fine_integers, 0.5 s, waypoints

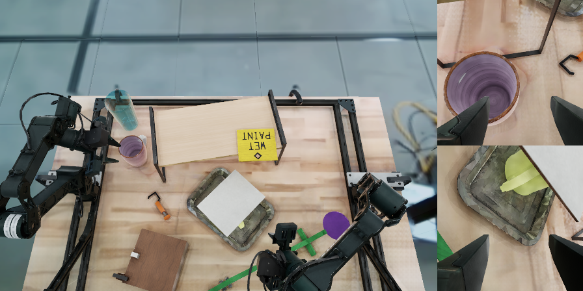R -175 -131 125, 58 34 -74, 81 -13 58, 49. L 99 344 140, 5 -67 -74, -100 -4 -3, 49. Camera -312 4 1072, 43 1 -91, 1 -100 -1
-17451,-13105,12484,19706,19491,10485,4880,9856,34384,13969,18348,-17760,7336,4934

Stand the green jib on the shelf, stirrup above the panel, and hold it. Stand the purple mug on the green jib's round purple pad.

-24043,-17720,8933,15477,22179,11420,4996,9832,34396,13948,18348,-17758,7329,5006
